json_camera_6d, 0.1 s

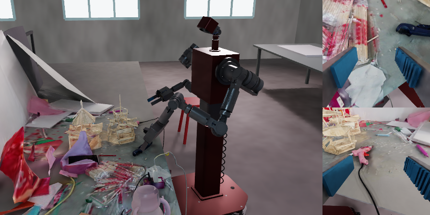R -73 -42 2298, -86 48 -15, -33 -31 89, 74. L -81 197 1657, -46 71 53, 41 -36 84, 56. Camera 888, 0 -94 -34
{"right": {"position": [-0.073, -0.042, 2.298], "rotation": [-0.380, -0.821, -0.426, -0.330, -0.310, 0.891], "gripper": 0.074}, "left": {"position": [-0.081, 0.197, 1.657], "rotation": [-0.783, -0.609, 0.128, 0.414, -0.357, 0.838], "gripper": 0.056}}

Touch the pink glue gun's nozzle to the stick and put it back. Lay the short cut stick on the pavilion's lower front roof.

{"right": {"position": [-0.073, -0.042, 2.298], "rotation": [-0.381, -0.821, -0.425, -0.330, -0.309, 0.892], "gripper": 0.074}, "left": {"position": [-0.091, 0.205, 1.664], "rotation": [-0.763, -0.633, 0.130, 0.438, -0.359, 0.824], "gripper": 0.051}}
